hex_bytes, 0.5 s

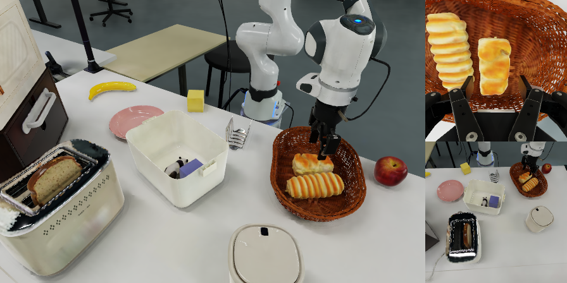R 293 534 598, 1 100 1, -5 -1 100, 69. Camera 626, 0 65 76, 100 0 0

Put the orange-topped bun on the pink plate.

8018048018008008003C7
